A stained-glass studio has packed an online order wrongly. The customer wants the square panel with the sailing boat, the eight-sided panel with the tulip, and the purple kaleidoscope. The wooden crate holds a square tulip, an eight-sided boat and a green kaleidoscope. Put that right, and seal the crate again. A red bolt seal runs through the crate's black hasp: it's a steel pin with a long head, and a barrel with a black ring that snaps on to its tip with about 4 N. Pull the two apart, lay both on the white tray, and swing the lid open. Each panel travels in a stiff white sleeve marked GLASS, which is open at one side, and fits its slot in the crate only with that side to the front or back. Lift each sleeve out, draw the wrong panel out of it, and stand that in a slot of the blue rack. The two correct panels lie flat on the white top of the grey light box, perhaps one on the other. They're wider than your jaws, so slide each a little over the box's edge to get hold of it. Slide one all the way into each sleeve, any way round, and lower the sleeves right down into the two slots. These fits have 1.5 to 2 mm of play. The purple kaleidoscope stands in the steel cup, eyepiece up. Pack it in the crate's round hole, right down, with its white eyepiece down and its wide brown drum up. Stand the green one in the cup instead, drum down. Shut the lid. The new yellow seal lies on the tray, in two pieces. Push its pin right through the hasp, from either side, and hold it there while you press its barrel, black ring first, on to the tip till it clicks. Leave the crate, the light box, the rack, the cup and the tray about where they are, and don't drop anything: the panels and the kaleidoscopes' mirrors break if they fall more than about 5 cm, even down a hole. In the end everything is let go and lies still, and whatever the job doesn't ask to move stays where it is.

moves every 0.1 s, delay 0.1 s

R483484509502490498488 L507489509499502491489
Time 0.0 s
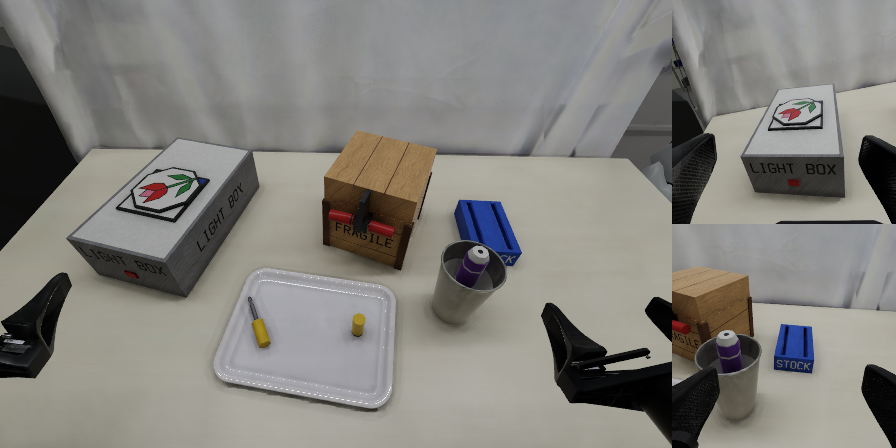C547 R567573292498525597600494504100 L420566294500514599597522497100

R466468518505481495488 L514479517499505482489
R457454528508477493482 L522470527499507475484
R455446533511478492487 L527464532501508471489
R458452537511483491482 L530468536499508470484
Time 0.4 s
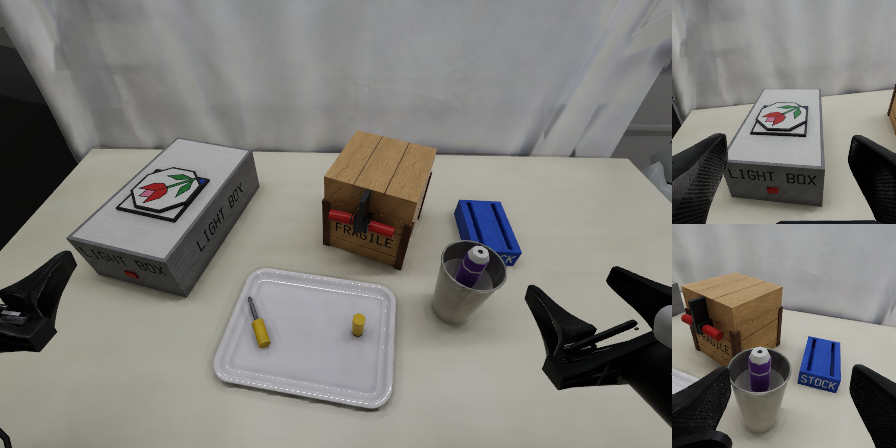C547 R557567297481525595597491522080 L424563300508518598599507491082

R460459540511486490487 L533472538498508469489
R461471543510490487482 L537479541496509469484
R464478542510493487487 L539484542494510468488
R475486532507499490493 L528488529496507477494
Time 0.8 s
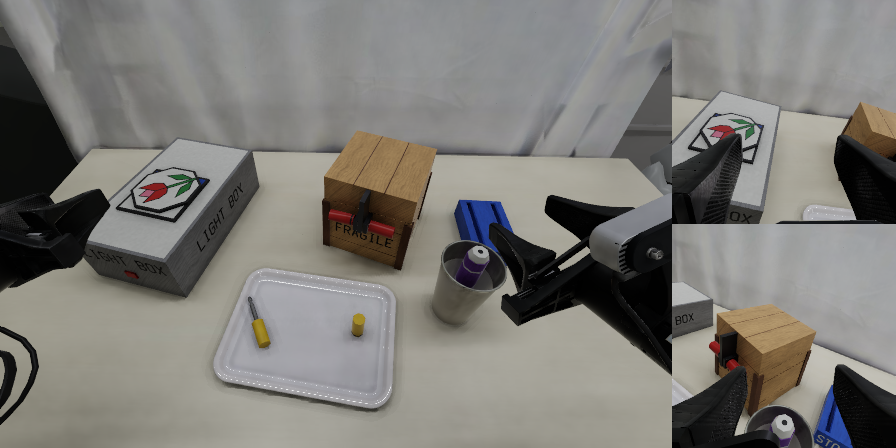C547 R544557309466520592590477538057 L435556312521519596595474484062

R477495533505503487487 L534493528495509478489
R474503537504504482488 L539499533493509476489
R468514540504505476482 L548505538489510471483
R466522538504506472487 L553509538488512469488
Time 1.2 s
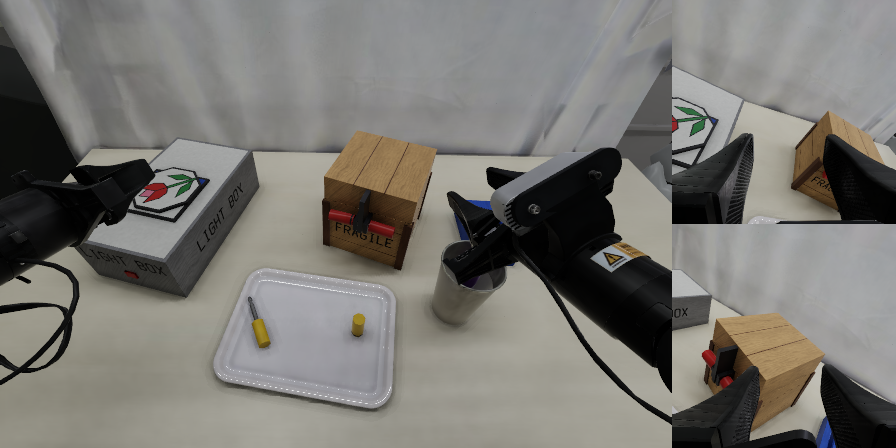C547 R534557320468523592584462538039 L446557322534522591584450480046

R467532531503507467493 L557516534486512468487
R469540524502507463500 L559521531484512468493
R472546514501507459500 L560528525482512468500
R474551506501507455500 L560534522480512469500
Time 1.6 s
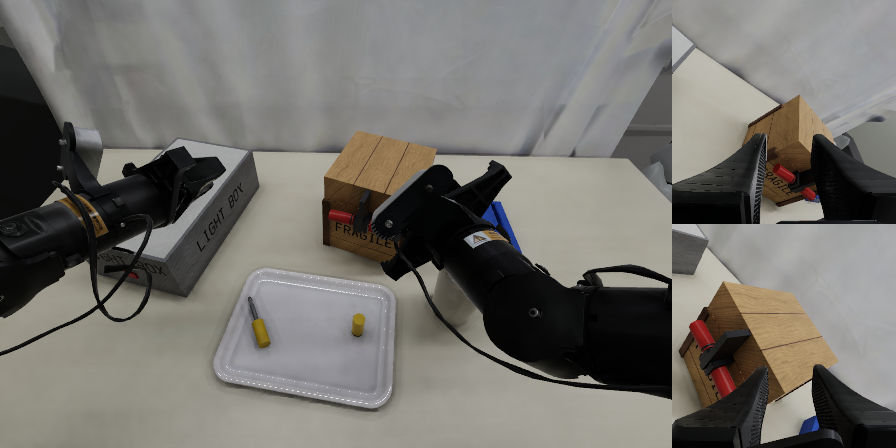C547 R522571329483532593565433535030 L463566333552525582560421486031

R479554495500507450500 L561540515478512469500
R483555487500507447500 L561545510476512469500
R491535489501505463500 L558550502474511469500
R498515494502503481500 L556554496472511470500
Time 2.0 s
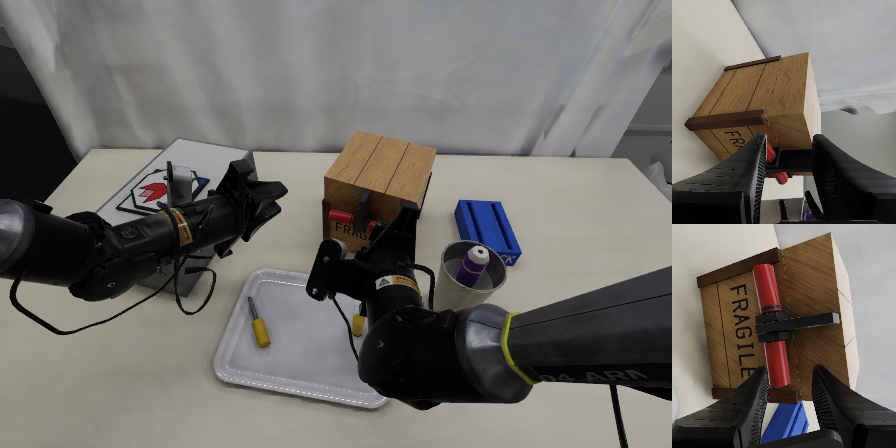C547 R514591327506536593522409534030 L482582338569526568531405506031

R501500500502502494500 L538534495481508479500
R500496502 L521513497491504488500
R500496502 L509497500499502494500
R500497502 L505493501501501497500
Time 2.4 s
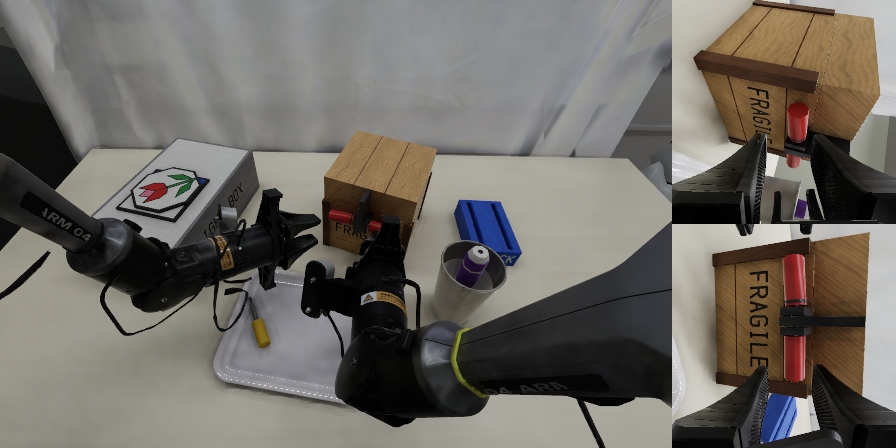C547 R514593327512535593513407533030 L492594336578525557513404525031

R500498501 L504494501
L504496501
L503496500
L502497500
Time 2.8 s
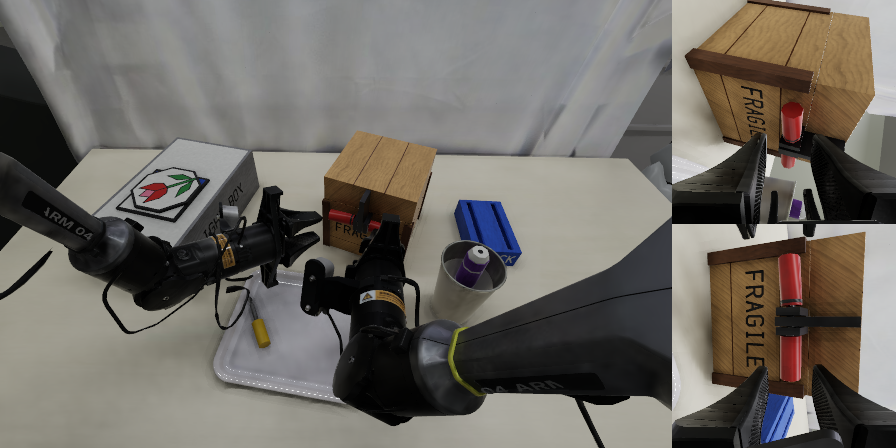C547 R514593327512534593513406532030 L493594337578524557511404525031

hold
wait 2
R501503510 L509501506
R501506520500500501500 L517502513501500499500
R502508527 L522505516
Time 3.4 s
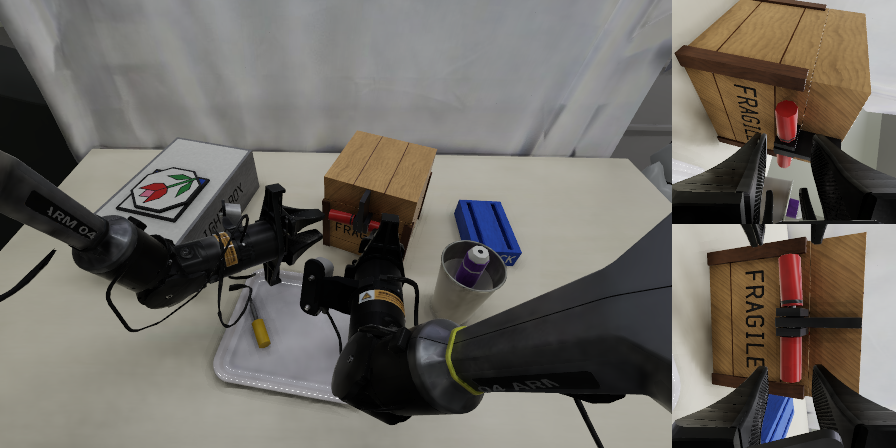C547 R514593328513534593512406532030 L495592337579522557510403523031

R501509529500499503500 L521508518
R499508523500498503500 L515510515
R498507518500498502500 L511510513498498501500
R498505512 L505509509498498501500
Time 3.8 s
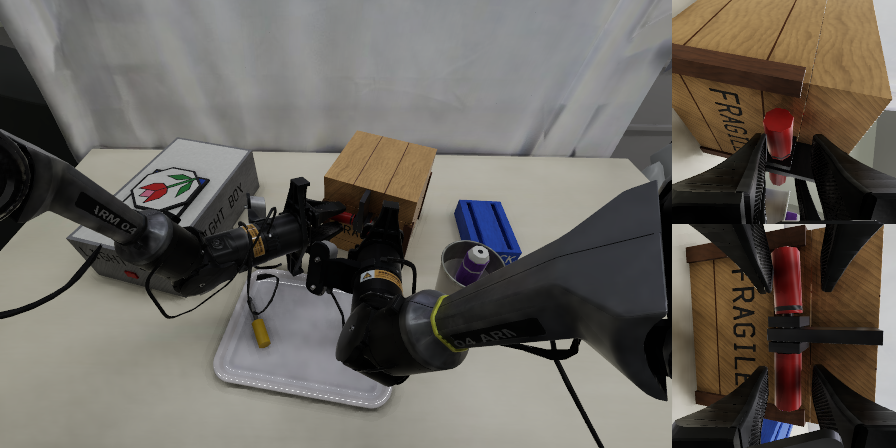C547 R515595336513533594513406531030 L502593342580520556509403522031

R498504508 L502507506498498501500
R498503504 L499506504498498502500
R498502502 L498505503498498502500
R498502502 L498505502498498502500
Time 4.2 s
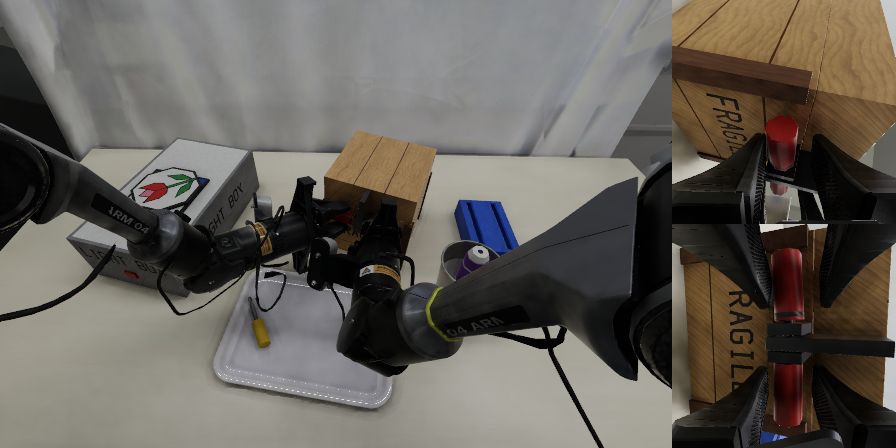C547 R515596338513532594513406531030 L504594343580520556509403522031

R498502502 L497505502
R499502502 L497504502
R499502501 L498503502
R499501500499499501495 L498502501500499501495
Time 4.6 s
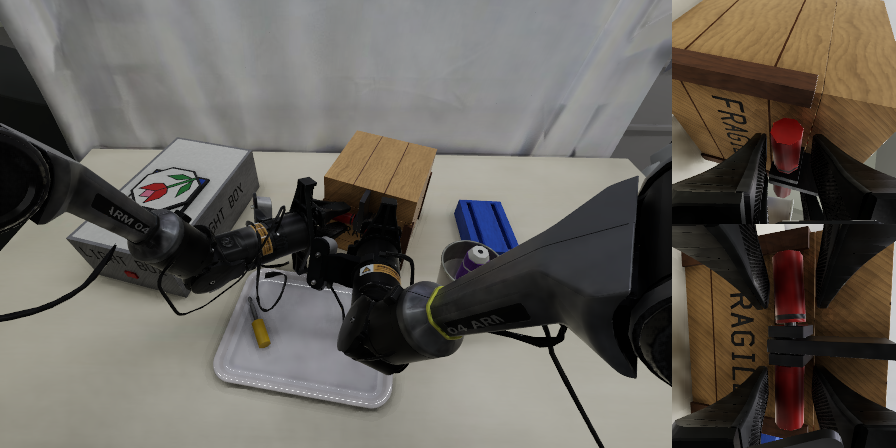C547 R515596338512533594513406531030 L504595343579522557510403523031

R500500500499500501495 L499501501500499500495
R500500500500500500494 L500500500500500500494
R501499500500500500494 L500500500500500500494
R501499500500500500494 L500500499500501500494
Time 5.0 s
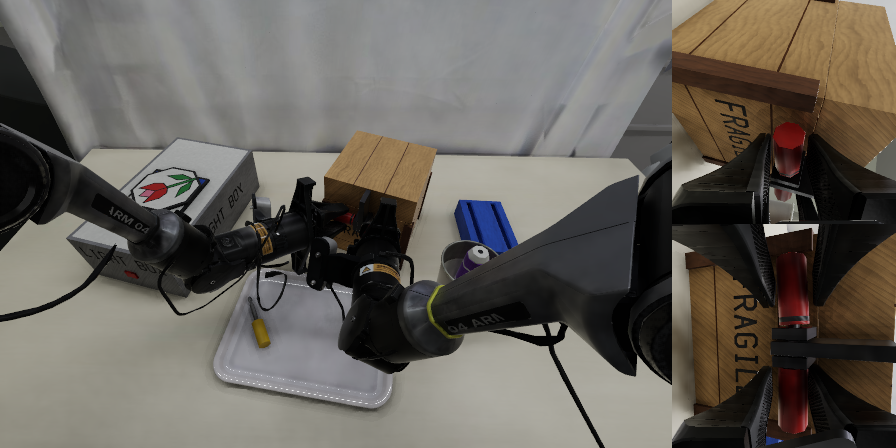C547 R515597339512534593514406532023 L503595344579522558510403524024

R500500500500500500494 L500500499500501500494
R500501499500500500494 L500500500500500500494
R500501499500500500495 L500500500500500500494
R500501499500500500495 L500500500500500500495
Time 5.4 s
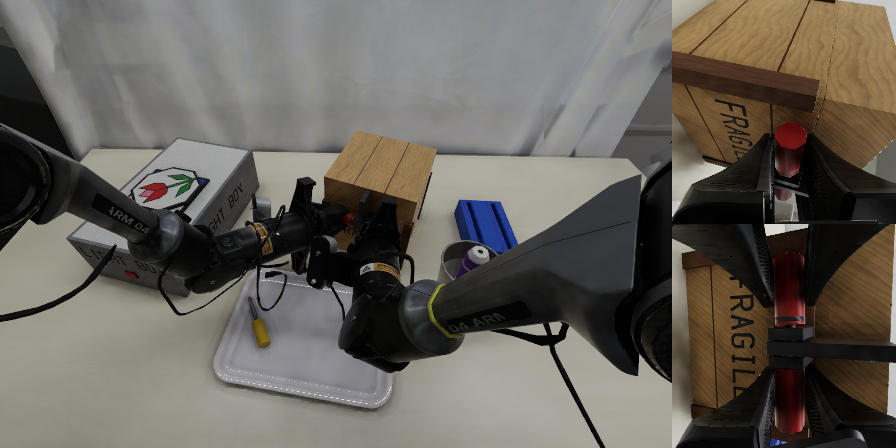C547 R515596339512533594514406532019 L503595344579522558510403524019

R500501499500500500507 L500500500500500500495
L500500500500500500507
hold
hold
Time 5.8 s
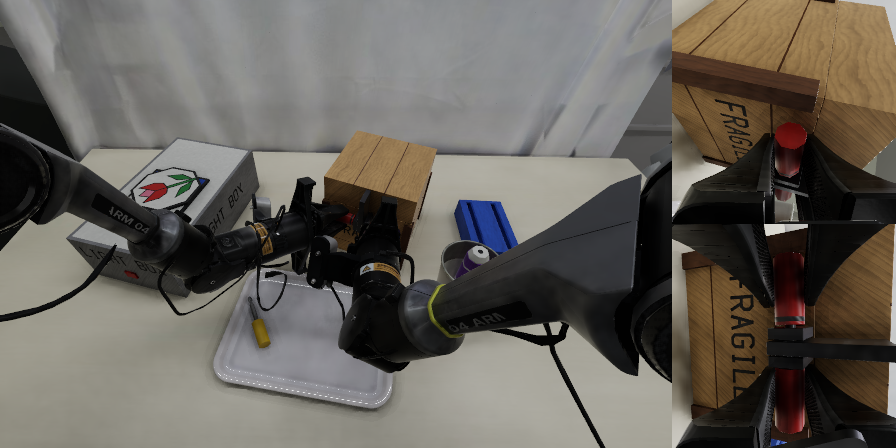C547 R515596339512533594514406532019 L503595344579522558510403524019

hold
R503500499500501499500 L498500501
R505500498500502499500 L496500502500498500500
R508500497 L494500503
R510500497499503499500 L493500503501497501500
R512500496 L490500504
R513500495 L489500504500499501500
R513500495500501499500 L488500504
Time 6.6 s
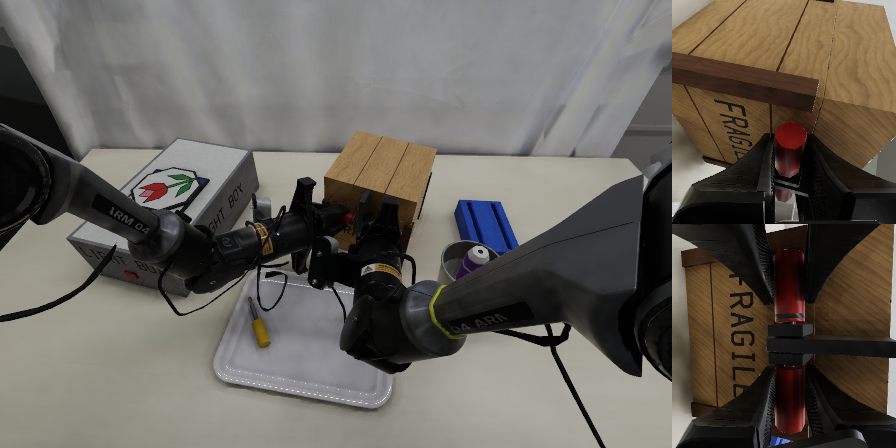C547 R516596338512533594514406532019 L503595344579522558510403523019

R514501494 L485501506
R514501494 L486500505
R511500496 L489500503
R510500496 L490499502
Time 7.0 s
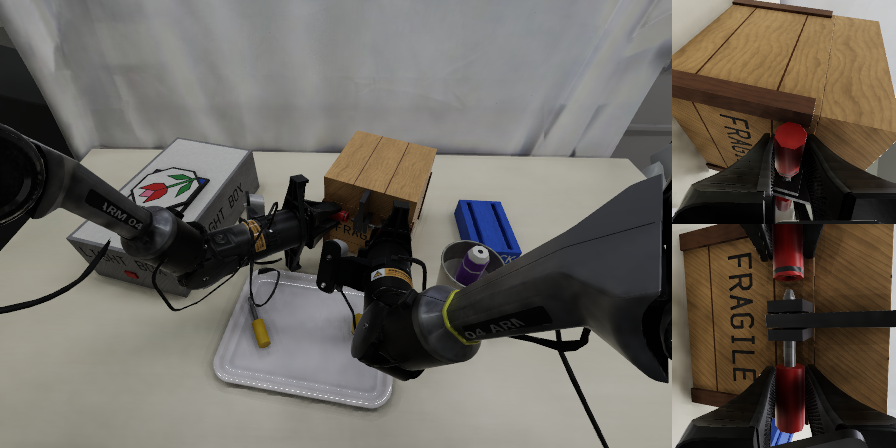C547 R519596337513533594515406531019 L500596346578523559511403524019

R511500496 L489499502
R510500497 L490499502
R510500496 L492498501
R510500496 L494497501
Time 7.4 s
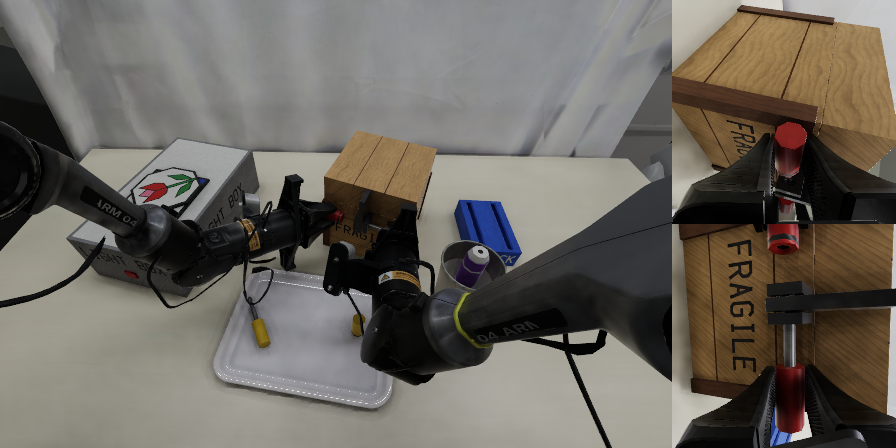C547 R521596336513533593515406531019 L498596346578524558512404524019

R510500497 L496497501
R510500497 L497496500
R511500497 L497496500
R511500496 L497497500
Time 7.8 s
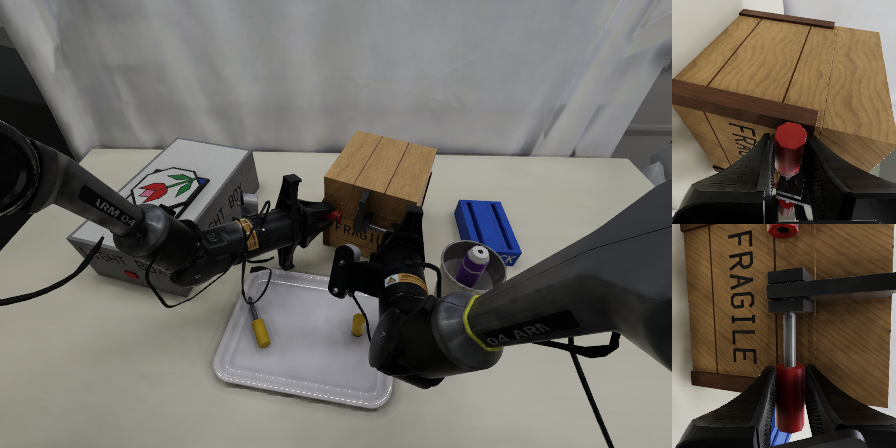C547 R523597335512533594515406531019 L497596347578524558511404524019

R512500496 L498497500
R512500496 L500497500
R511500497 L501498500
R507499498
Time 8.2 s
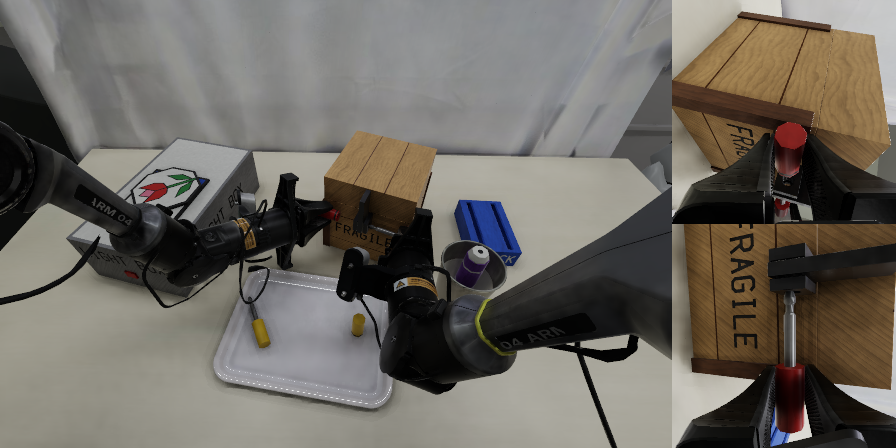C547 R526597334513534593515406532019 L497596347578523559510404524019

R503496500
R501495501
R500495501
R500495501
R501495501
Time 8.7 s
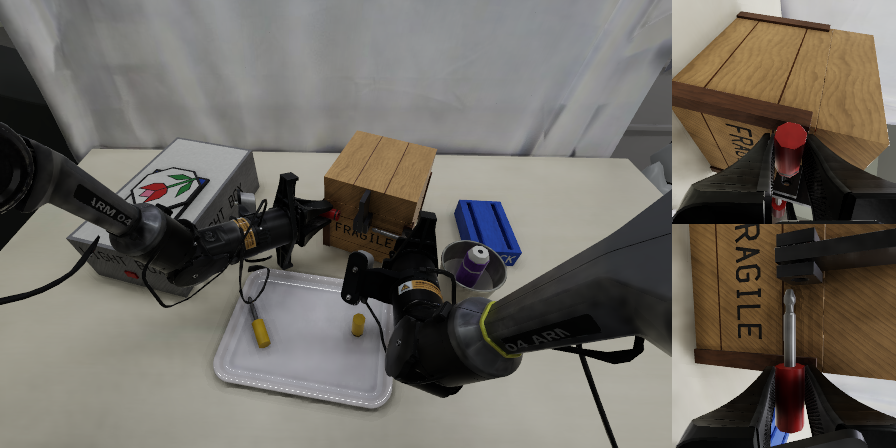C547 R527598333513534593514406533019 L497595347578523559510404524019

R501497501
R501498501
hold
hold
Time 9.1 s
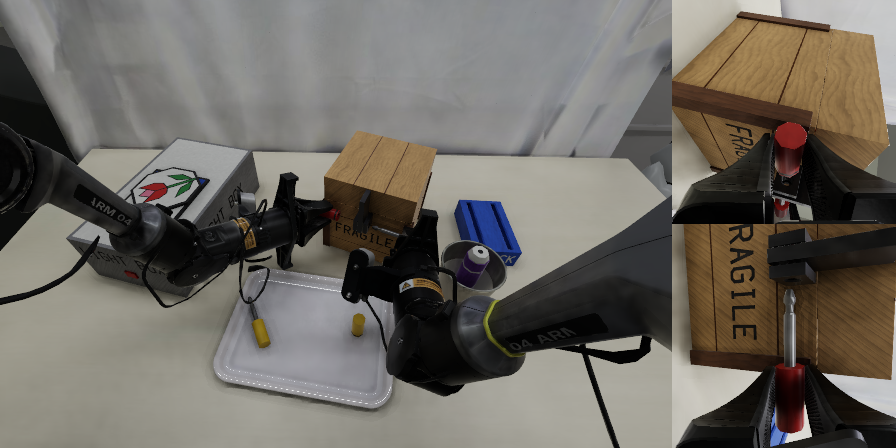C547 R527597333513534593514406532019 L497595347578523559510404524019

R488495491499498504490 L492490492500500500490
R477491483499495508490 L486480484
R449488485496487521490 L482470492498497502490
R427488490492480533490 L480466505497493505490
R408483489488473539490 L470484520491484510490
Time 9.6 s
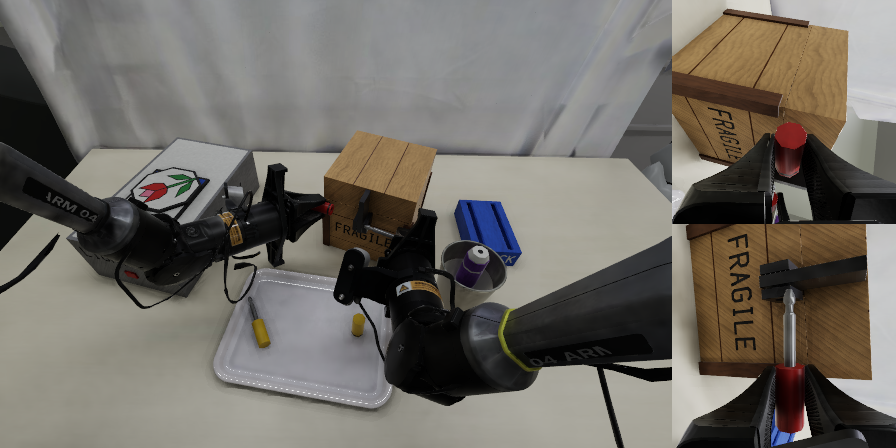C547 R520594330504536593524409534019 L493587344577522560510403524019

R406477486487472539490 L459504528485477515490
R416474478484473533490 L451521529479473517490
R424472473483474529490 L447528527476471517490
R436472468482476523490 L448532518473472515490
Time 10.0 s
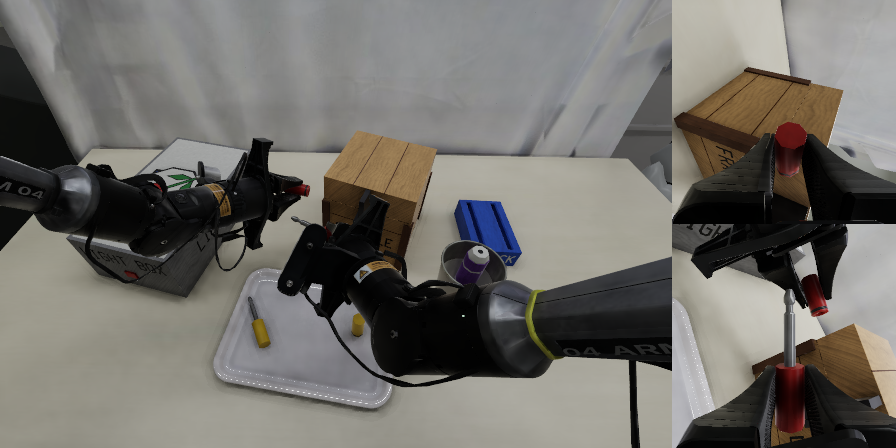C547 R493587326462542582545430556019 L482587351557542570517410540019

R446472466481478518490 L451534511471473514490
R459473466481481512490 L463533493467479510490
R468475466481483508490 L476531477463484506490
R481477470483487503490 L495524460460492499490
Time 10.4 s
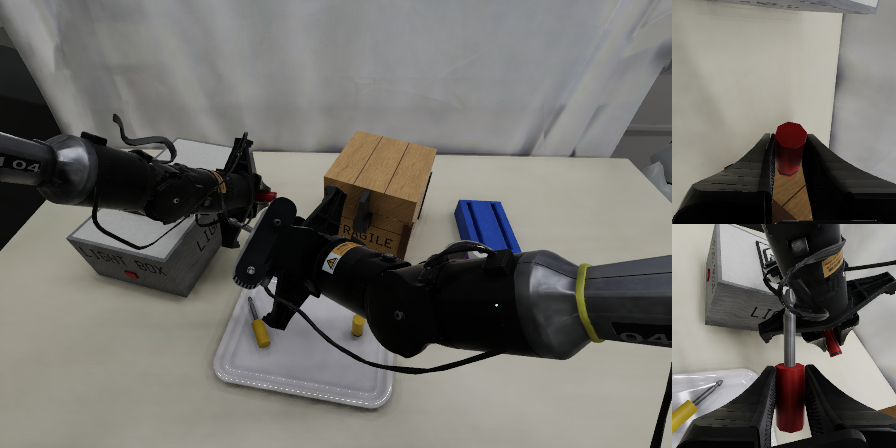C547 R475577313434548558539456581019 L467598354527573562512433574019

R491480475484491499490 L510515449459499493490
R504482484487497495490 L522506444461503488490
R509486489488500495490 L529500442462506486490
R511489496492504495490 L522498460474505490490
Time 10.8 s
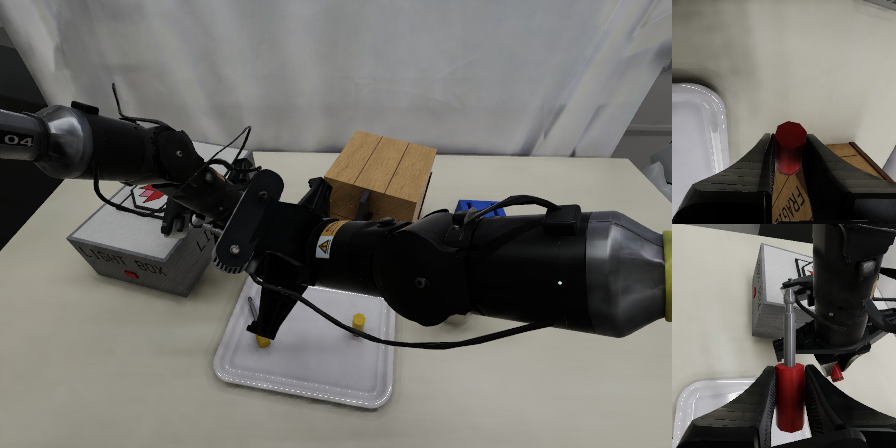C547 R474573307431556545532468589019 L470601340532589532506465593019

R515493501493507492490 L524497461476506489490
R518495504492509491490 L527498459475507487490
R520500505490510490490 L524516464478507488490
R521505505489512489490 L519535471483507490490
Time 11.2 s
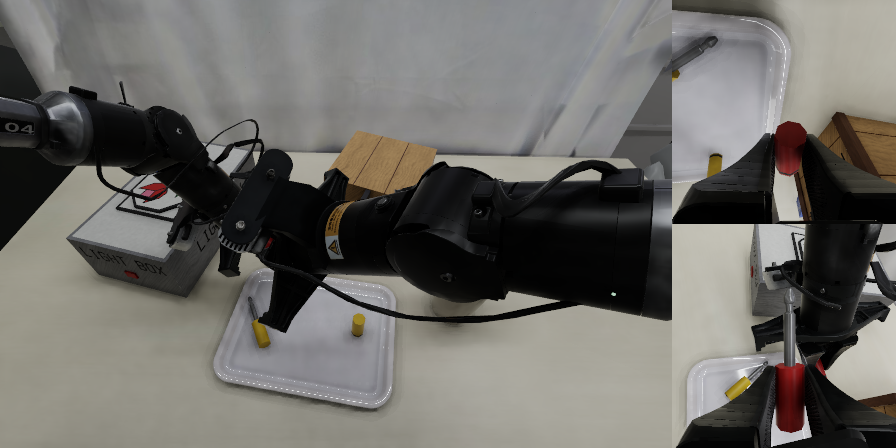C547 R479572307440566545536472589019 L477600328544589507508488599019

R521515507488513489490 L510548483490504495490
R521522508487513488490 L503554489494502498490
R516538508484513488490 L500546494497501499490
R512550506482512487490 L500536496
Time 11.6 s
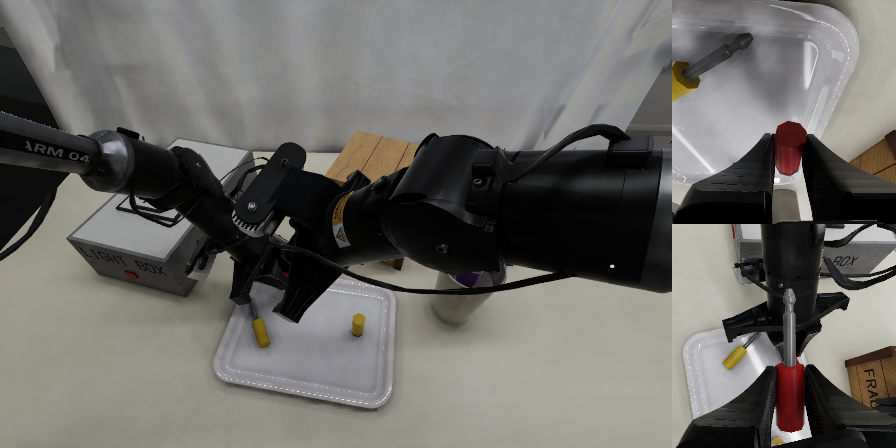C547 R487576309455578543544478587019 L481613323549587496511498599019

R509561500479512488490 L500521497
R507567496476512489490 L500511496
R507567492477512491490 L500506495
R507566490478511492490 L500505494
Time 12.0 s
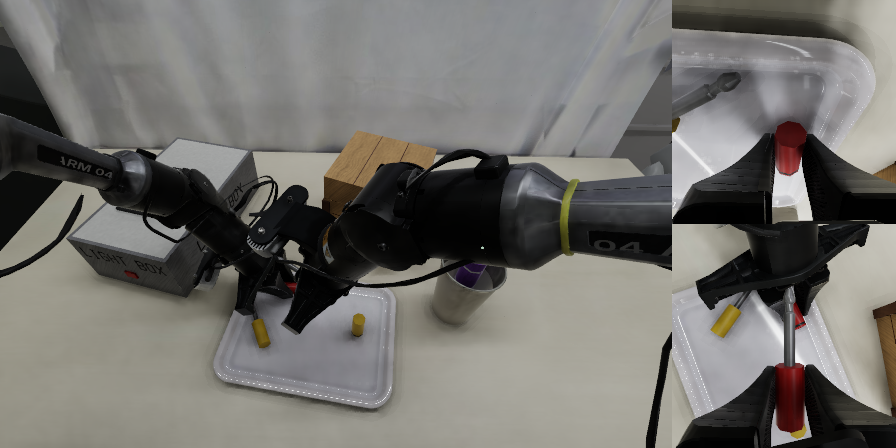C547 R491596310472591529553490584019 L481619324549587497511497599019

R504558492484508494490 L499505494497500500490
R502553494490505496490 L499504495
R499541497495503499490 L499504495
R498532499 L499504495
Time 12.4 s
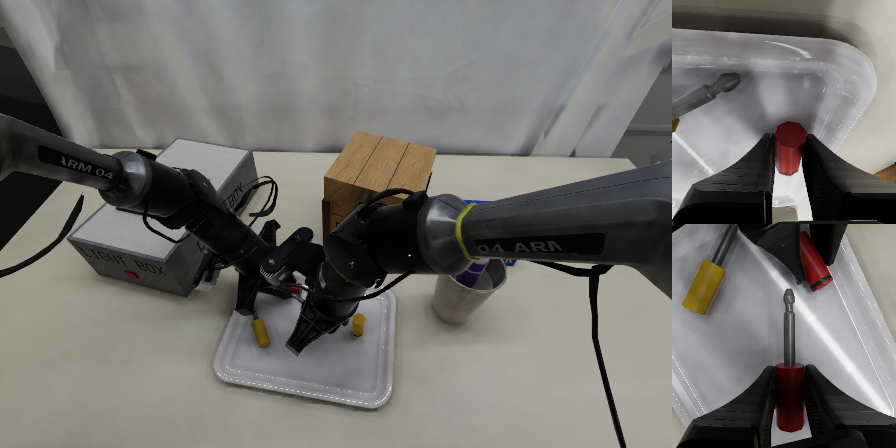C547 R493614307481597516559499581019 L481619324550587497511497599019

R498519499 L499504495
R498510499 L500503496
R498505499 L500503496
R498504499 L500503496
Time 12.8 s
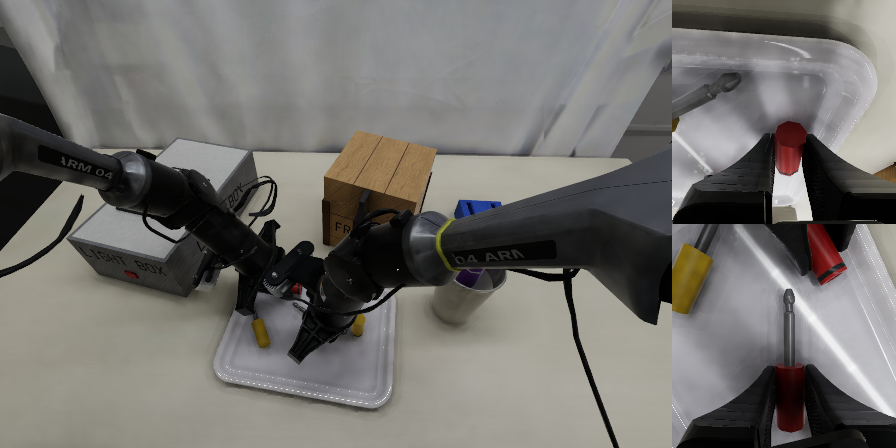C547 R493620307480597516559499580019 L481619324550587497511497599019

R499504498 L500503496
R499504498 L500503496
R499503499 L499502497
R499502499 L499502497
L500503497
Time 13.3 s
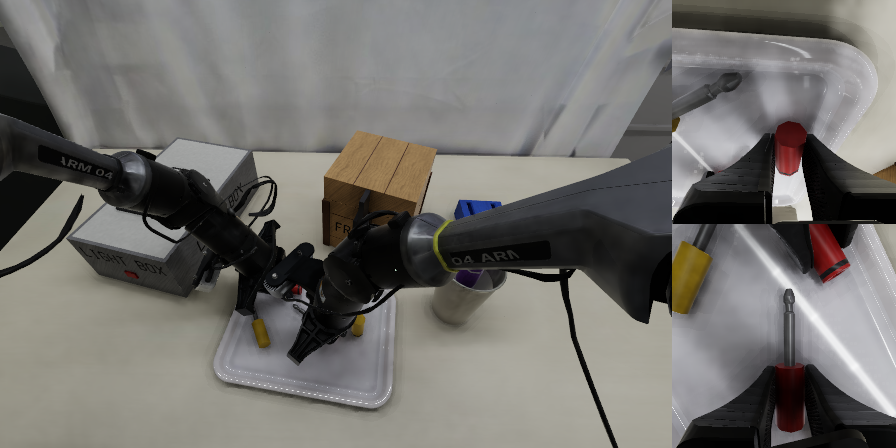C547 R493620307480597515560500580019 L481619324550587497511497599019

L500503497
L499502497
R499500500500499500514 L499502498499501500514
R499500500500499500509 L499502498499501500510
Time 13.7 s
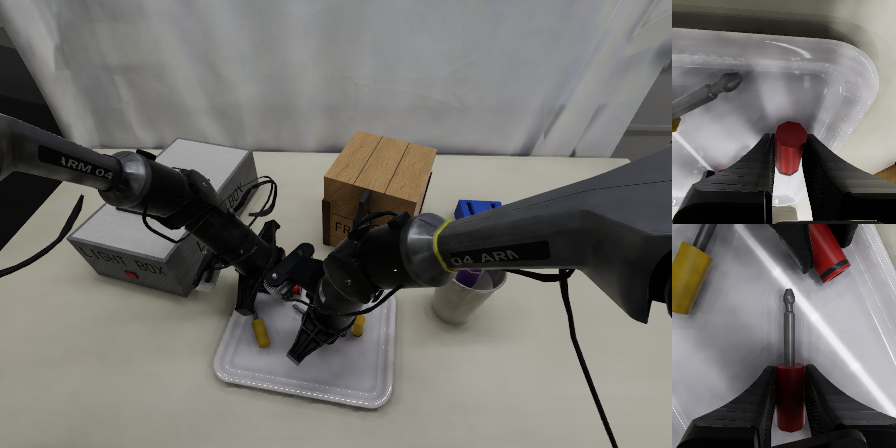C547 R493621307480597515560500580020 L481620323550586497511498599020

R499500500500500500506 L500502498499500500506
hold
hold
hold
